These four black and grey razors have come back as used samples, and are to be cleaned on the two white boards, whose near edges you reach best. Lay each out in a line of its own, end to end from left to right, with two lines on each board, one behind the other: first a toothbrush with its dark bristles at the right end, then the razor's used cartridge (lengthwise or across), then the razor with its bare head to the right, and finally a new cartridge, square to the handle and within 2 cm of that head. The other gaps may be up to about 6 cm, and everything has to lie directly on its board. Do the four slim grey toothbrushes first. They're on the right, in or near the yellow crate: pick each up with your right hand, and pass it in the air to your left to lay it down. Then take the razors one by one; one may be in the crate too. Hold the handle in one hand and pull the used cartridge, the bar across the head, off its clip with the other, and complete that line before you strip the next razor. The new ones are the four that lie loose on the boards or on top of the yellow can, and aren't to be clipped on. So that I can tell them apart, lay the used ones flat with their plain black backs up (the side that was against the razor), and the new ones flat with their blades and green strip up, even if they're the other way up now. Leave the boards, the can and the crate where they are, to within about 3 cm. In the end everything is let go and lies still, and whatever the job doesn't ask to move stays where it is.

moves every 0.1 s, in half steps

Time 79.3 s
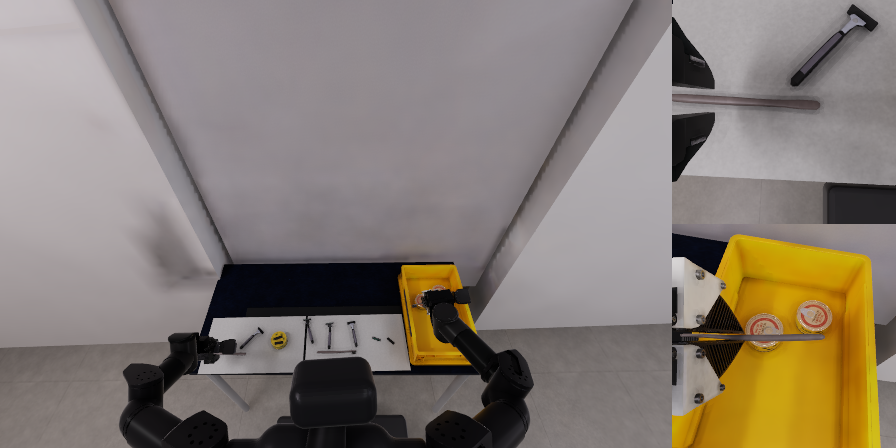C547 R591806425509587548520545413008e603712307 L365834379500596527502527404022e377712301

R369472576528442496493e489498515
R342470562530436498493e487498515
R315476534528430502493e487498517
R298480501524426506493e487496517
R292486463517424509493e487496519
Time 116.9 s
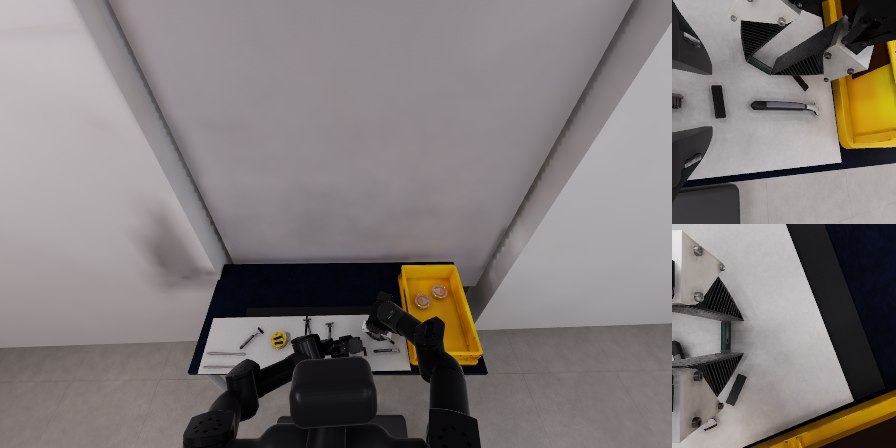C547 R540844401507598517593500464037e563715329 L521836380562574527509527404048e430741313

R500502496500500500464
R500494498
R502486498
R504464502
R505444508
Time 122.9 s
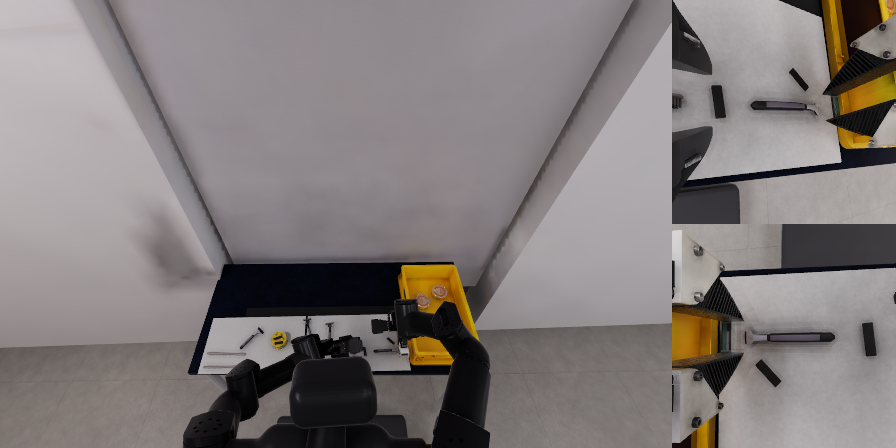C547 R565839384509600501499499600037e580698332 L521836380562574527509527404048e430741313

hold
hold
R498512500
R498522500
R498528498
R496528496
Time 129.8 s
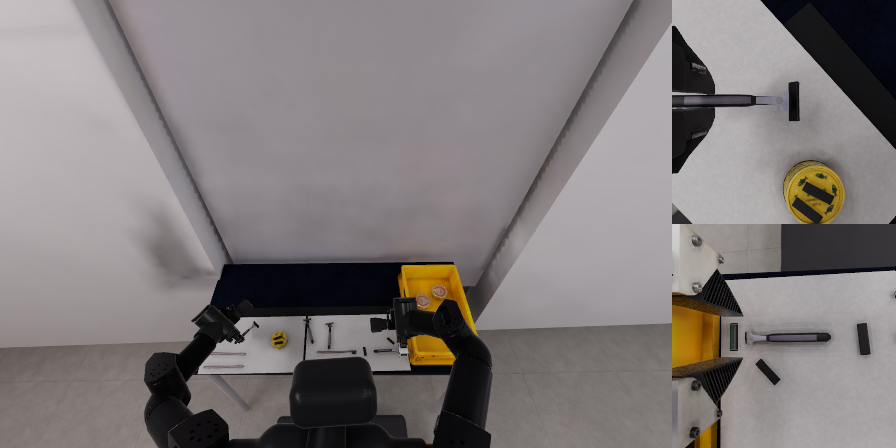C547 R564836384509600500499500600049e580696332 L389826393507597522573510433013e387718310

L508482506
L504500498
hold
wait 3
L552500509501510492490e508504504
L681492523504534468490e527518516
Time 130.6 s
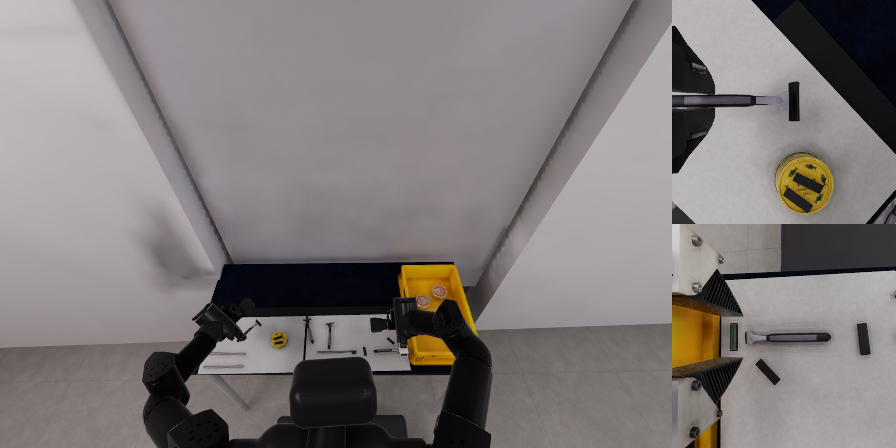C547 R564836384509600500499500600049e580696332 L397825395513597522570507429013e388718311

L835466523506562442490e549532525
L738470509505544460490e537522518
L754440480507550456490e541522519
L810402442506570444490e553530519
L743420453505552458490e547524519
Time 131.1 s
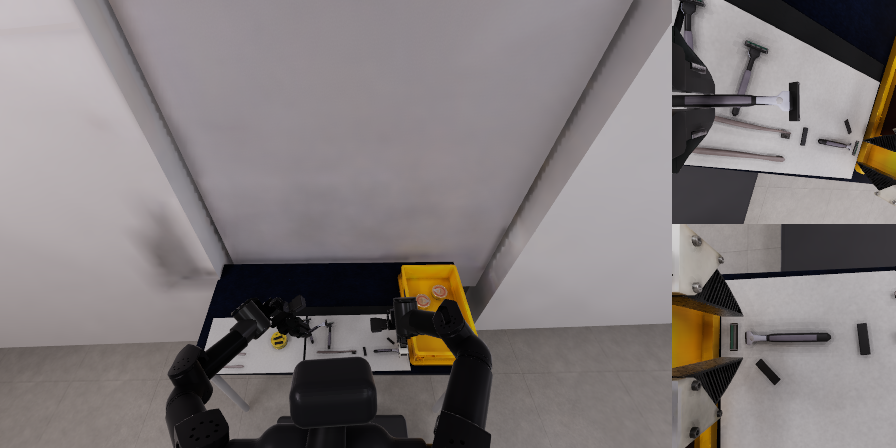C547 R564836384509600500499500600049e580696332 L473809390562578504522488403013e399724316

L664428448506540468490e533516510
L613440451504534476490e524512506
L586458467503522484490e520510505
L516490497
L496502504
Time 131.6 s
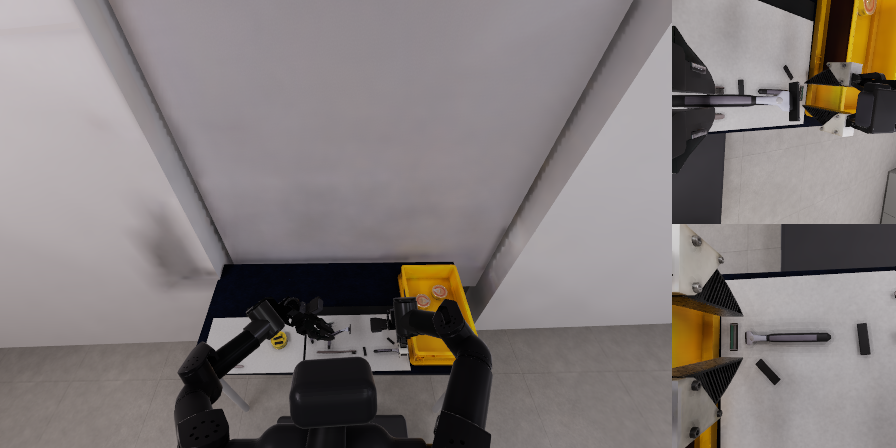C547 R564836384509600500499500600049e581695332 L492800382572569493502489401013e404727317

hold
hold
R477494487495504512500e512496497
R412468458483514539500e537488486
R339412448471524572500e566480472
R303336476474526593500e583474459
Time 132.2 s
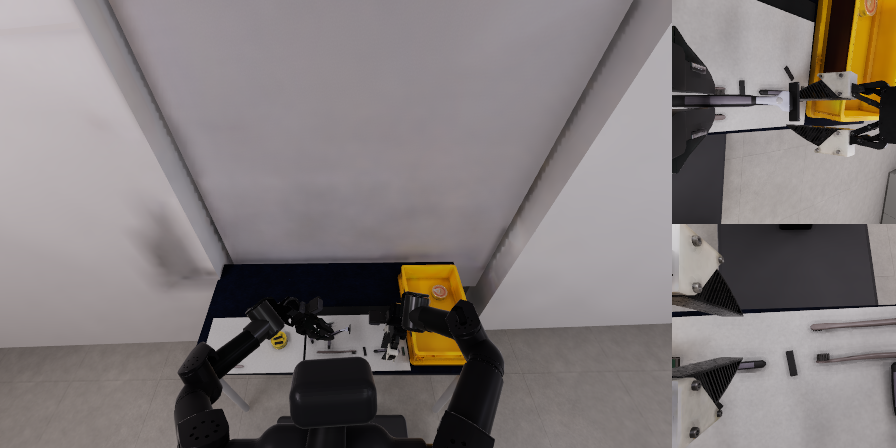C547 R538824375471595486507517598049e588693329 L492800382572569494502489401013e404727317

R327272515486522595500e587470449
R380260534497514584500e577472449
R446328535503508554500e550482463
R491430517503504520500e523492481
R502488502
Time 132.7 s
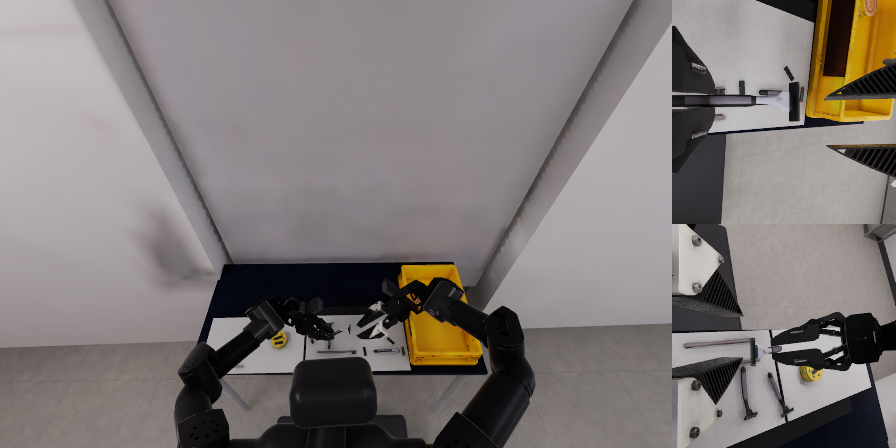C547 R516784379428568487505523597049e601689321 L492800382572569494502489401013e404727317

hold
hold
hold
R494500508501502508500e498512500
R482500525504504524500e488542499
R484506533508504535500e480566497
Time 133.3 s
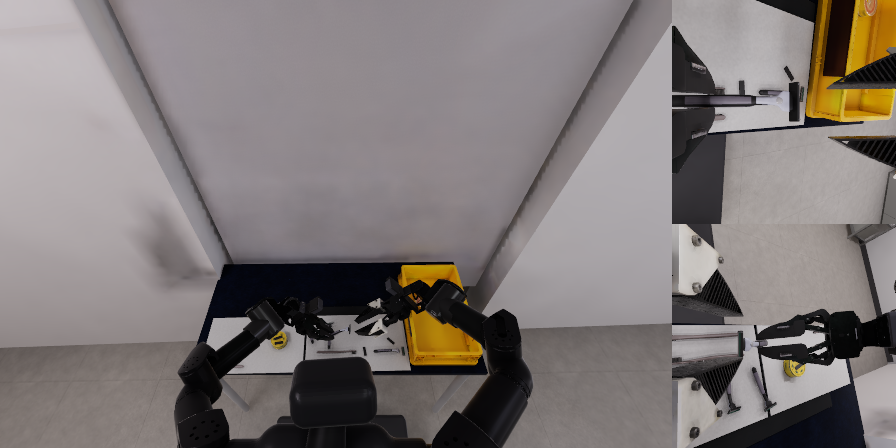C547 R514781384420559491503519598049e601692321 L492800382572569494502489401013e404727317

R495520520504504526500e480562497
R500526498499504510500e490534495
R496512494
R494498498
hold
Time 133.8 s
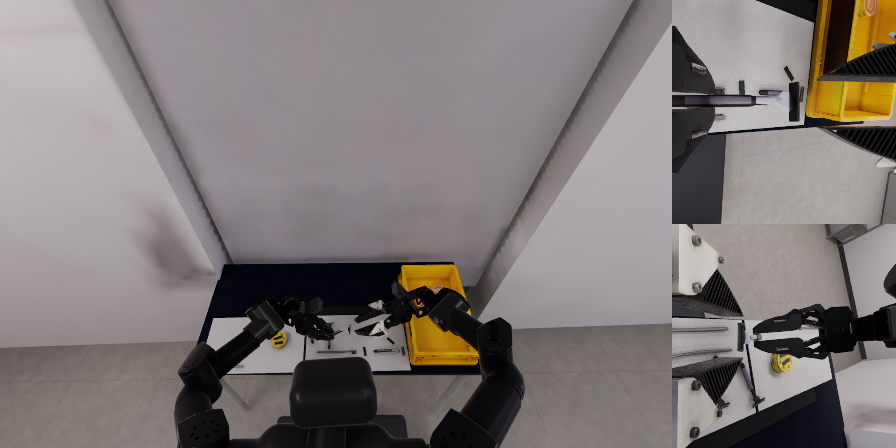C547 R513785385415553493503519598049e598699320 L492800382572569494502489401013e404727317

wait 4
R484512499498500498510
R468522498496502496510
R462522494498500498508
R469518490
R484514493498500498460
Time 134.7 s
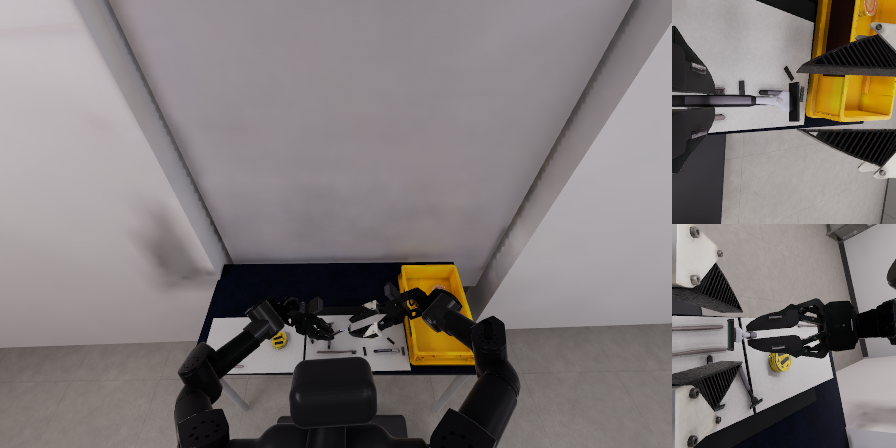C547 R507788385416554493505519598055e596700321 L492800382572569494502489401013e404727317

R494508494498500498460
R498504496500498500460
R500502498500498500464
R500502498500500500464
R500502498500500500464
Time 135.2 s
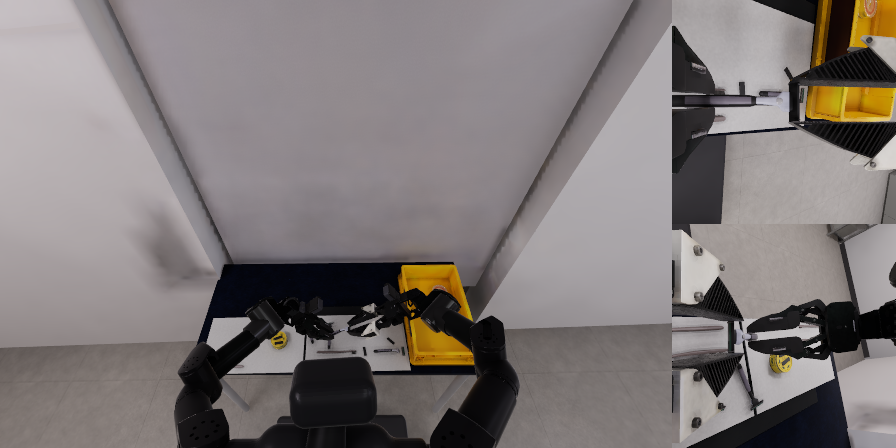C547 R507788384416554493505520598038e596700322 L492800383572569494502489401013e404727317

R508500499
R516498499
R524498500
R526498502
R526498502 L494502502
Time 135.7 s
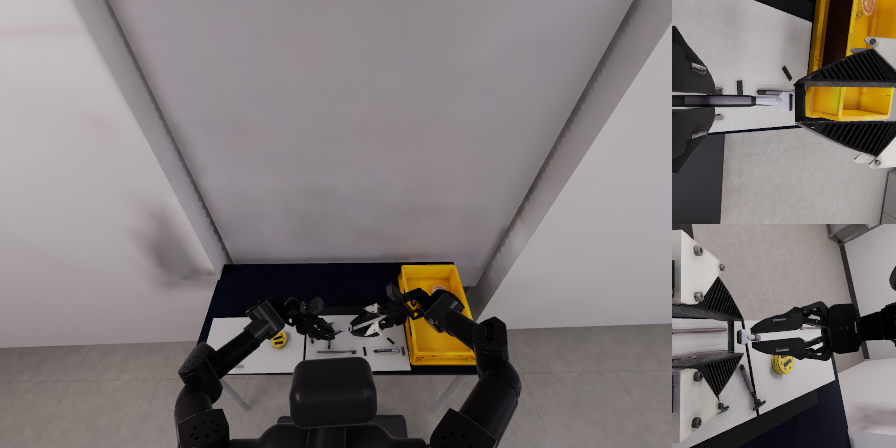C547 R510788384416554493504520598038e597700321 L493799382572569494502489401013e404727318

R520496503
R514496501
R512496503
R514496503
R514496503
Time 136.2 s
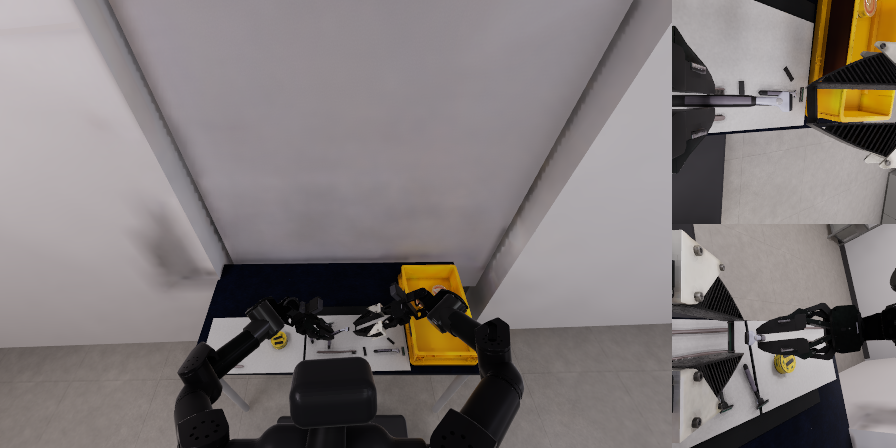C547 R513787384416554493504520598038e598699320 L492800382572569494502489401013e404727317

R512498503
R508498503
R504498502
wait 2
L462536496503498512490e487498491
L359614485511496543490e452492473
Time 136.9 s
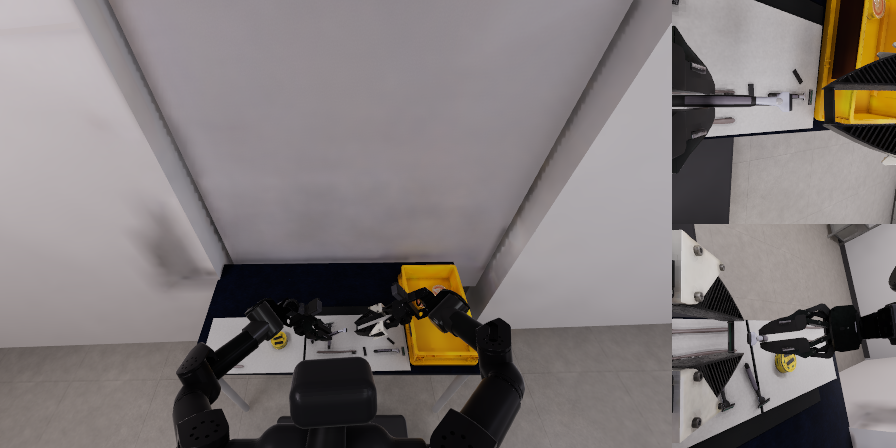C547 R514787384416554493504520598038e599699320 L490802383570571495503490400013e403726317

L238682461519496573490e419480449
L318620460511498549490e442486462
L307600440511504549490e443482456
L268592437520510559490e433472448
L280580428509504551490e443474452
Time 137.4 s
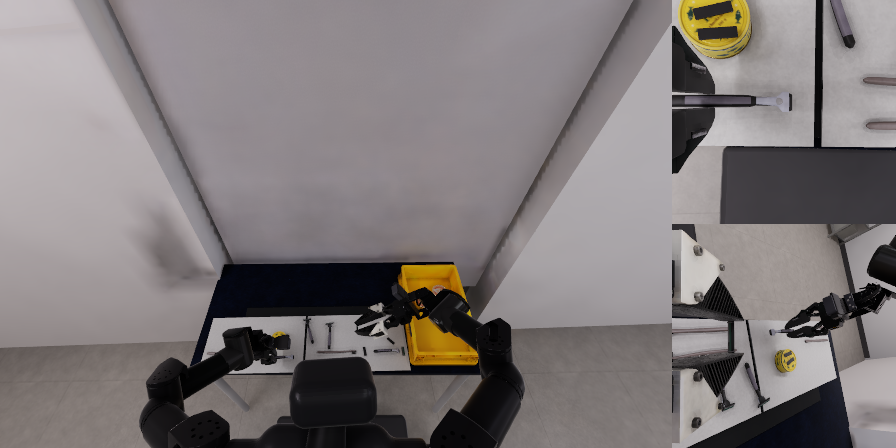C547 R514787384416554493504520598038e599699320 L428835373521597511504510401013e385721305

L426528461501504518490e479490481
L502502494
L506498500
hold
L504500502
hold
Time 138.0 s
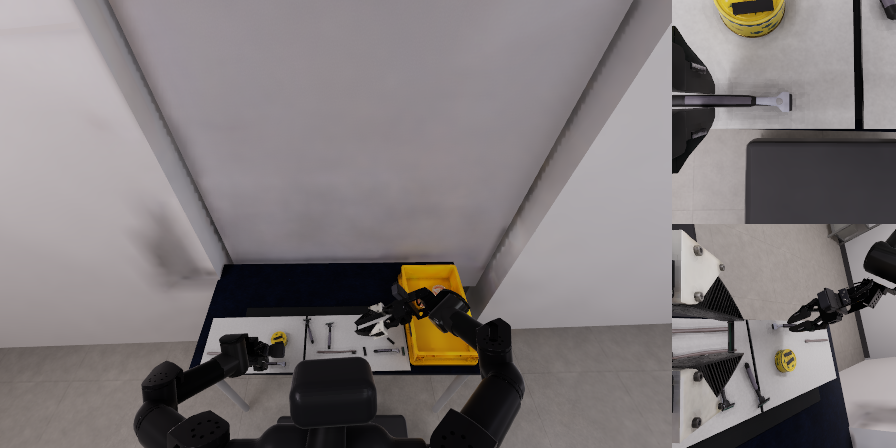C547 R514787384416554493504520598038e599699320 L419839368513598511501511401013e383720303

hold
hold
hold
L500510500
L500520500496500502490
L500526498494500502490
